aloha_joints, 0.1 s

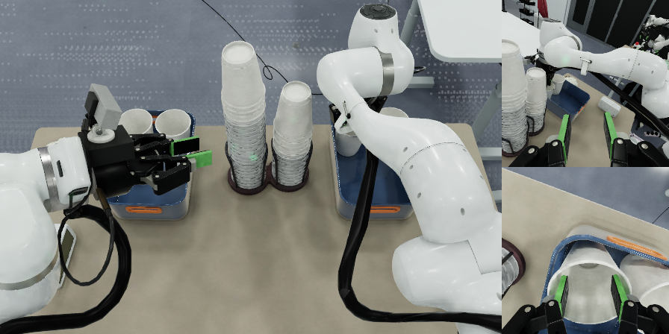R joints 21 53 -18 -48 15 97 -10, 750 -247 101, -1 -1 -100, 33 -95 1, 56. L joints -41 -38 10 -139 -74 150 70, 426 84 455, 41 -87 -26, -81 -48 33, 44. Camera 0 -4 1058, 55 1 -83, 0 -100 -2
[-0.712, -0.661, 0.176, -2.429, -1.287, 2.618, 1.214, 0.49, 0.365, 0.926, -0.308, -0.841, 0.257, 1.700, -0.176, 0.63]

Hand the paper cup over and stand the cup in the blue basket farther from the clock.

[-0.712, -0.661, 0.176, -2.429, -1.287, 2.618, 1.214, 0.49, 0.360, 0.927, -0.304, -0.841, 0.262, 1.703, -0.179, 0.49]
